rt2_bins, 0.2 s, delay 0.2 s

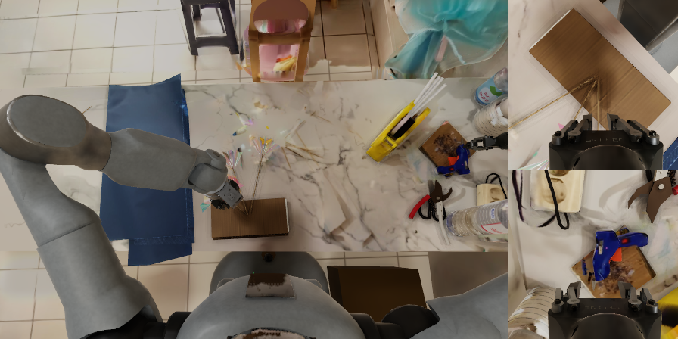R 463 -644 90, 21 1 -98, -3 100 1, 59. L 293 114 48, -11 -13 -99, -75 66 0, 23. Camera 141 4 1055, 25 4 -97, 1 -100 -4

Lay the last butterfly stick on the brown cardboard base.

0 128 128 128 128 128 128 106 134 137 139 132 125 127 195
